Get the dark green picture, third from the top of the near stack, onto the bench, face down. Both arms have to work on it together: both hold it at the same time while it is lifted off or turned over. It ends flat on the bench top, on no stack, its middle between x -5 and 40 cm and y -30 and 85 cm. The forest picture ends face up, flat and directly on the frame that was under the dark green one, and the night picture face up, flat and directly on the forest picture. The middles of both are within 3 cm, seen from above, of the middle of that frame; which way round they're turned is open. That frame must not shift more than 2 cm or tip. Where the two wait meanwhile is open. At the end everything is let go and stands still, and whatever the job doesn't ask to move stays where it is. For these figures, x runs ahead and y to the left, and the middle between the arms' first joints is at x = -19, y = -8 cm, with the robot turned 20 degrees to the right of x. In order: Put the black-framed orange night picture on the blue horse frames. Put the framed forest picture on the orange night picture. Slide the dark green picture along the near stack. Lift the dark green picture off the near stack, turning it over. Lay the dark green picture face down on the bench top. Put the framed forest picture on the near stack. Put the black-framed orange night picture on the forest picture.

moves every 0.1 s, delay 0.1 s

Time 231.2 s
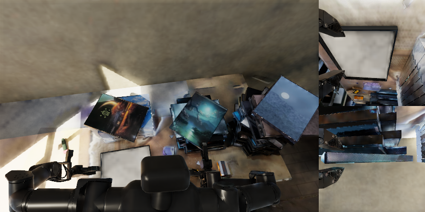C561 R571789341497499600500400499039e621724264 L404814300573567513566426512075e370694258

R508504450
R500504458
R486500475499498500500e498506486
R476498487499496500500e497508491
R460489499500490501500
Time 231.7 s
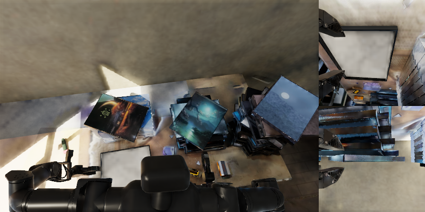C561 R570789323495500600499400500039e622723258 L404814300573567513566426512075e370694258

R449483505500483501500
R444481509500481501500
R445482511500482500500
R443487513501484500500
R442491515501485501500
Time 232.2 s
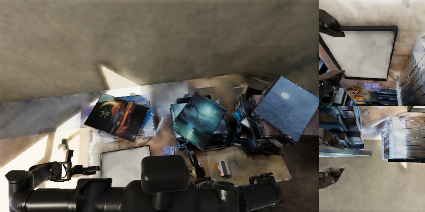C561 R544783327467501595500400501039e621723264 L404814300573567513566426512076e370694258

R442494516501485501500
R443495518501486500500
R443496519501487500500
R442495520502488501500
R444495519502490500500
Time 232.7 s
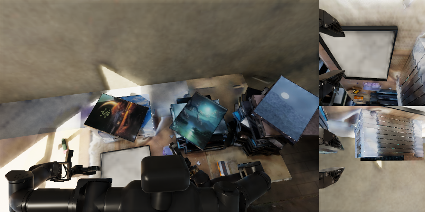C561 R516781335446501584500400501039e613728277 L404814300573567513566426512076e370694258

R446495518501492500500
R450496516501495501500
R454497515
R458499512
R459499511
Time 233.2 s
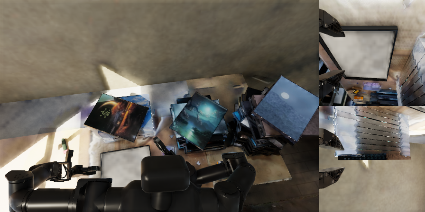C561 R491780344438500578500400500039e599734289 L404814300573567513566426512076e370694258

R462501510
R464502509
R468504508500502500500
R470504507
R482502503
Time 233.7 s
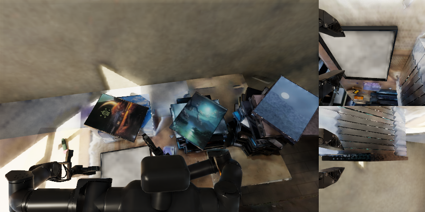C561 R474782349439500579500400500039e584740294 L404814300573567513566426512076e370694258

R494500502
hold
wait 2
R486501499
R472501496
R466499494
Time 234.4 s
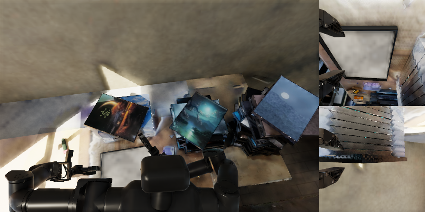C561 R468782349439500579500400500039e578742295 L404814300573567513566426512076e370694258

R471500496
R477500500
R481500501
R485500503
R487500504
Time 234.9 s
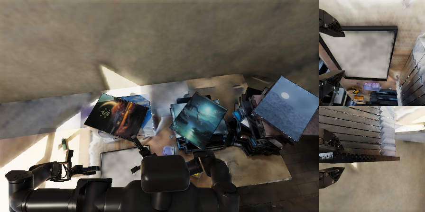C561 R455782349439500579500400500039e566744295 L404814300573567513566426512076e370694258

R493500503500500500460e495504495
R498500501500500500460e499504495
R501502500500501500470
R501499500500501500480
R501499500500500500480
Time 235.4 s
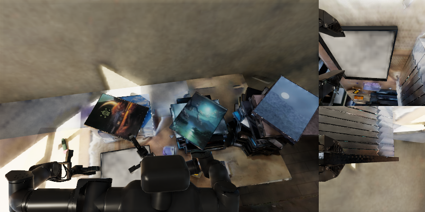C561 R453782350439500579500400500021e564745294 L404814300573567513566426512076e370694258

R500499501500500500480
R500498501
R500497500
R500490500
R500483500
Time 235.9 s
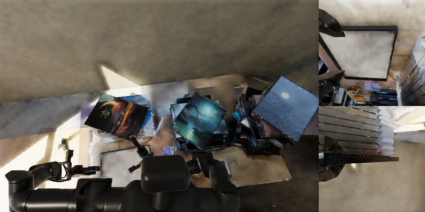C561 R453782350439501580500400501021e564745294 L404814300573567513566426512076e370694258

R500471501
R499461500
R502461500503499502490e509493508
R506469500503499502490e513495504
R528480502
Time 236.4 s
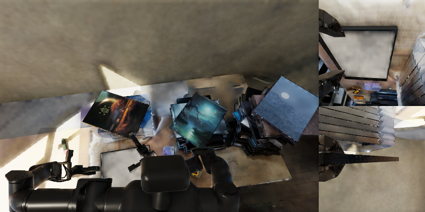C561 R454770350439502580499400501021e569741298 L404814300573567513566426512076e370694258

R544482503
R556484504
R558485503
R559487502502501501490
R559488503
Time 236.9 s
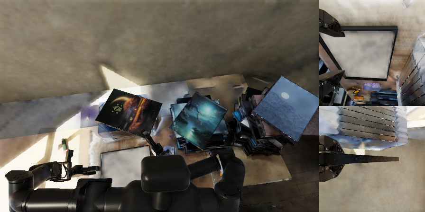C561 R478766350440502580499400501021e591734295 L404814300573567513566426512076e370694258

R558490503
R558491504
R559494504
R559495504501501501490
R559495504
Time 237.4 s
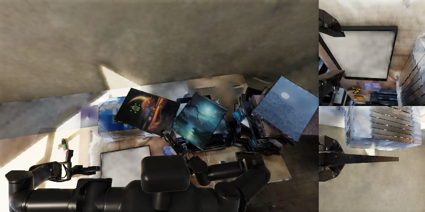C561 R508765350440501580500400502021e615720284 L404814300573567513566426512076e370694258

R559495504502502500490
R559496505
R560498505
R560498505
R560499506
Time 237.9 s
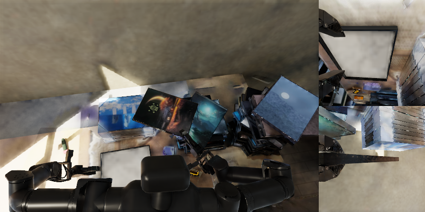C561 R537766350441501581500400502021e628705269 L404814300573567513566426512076e370694258

R560500506
R560501506502502500490
R560503506
R559506505
R557510506
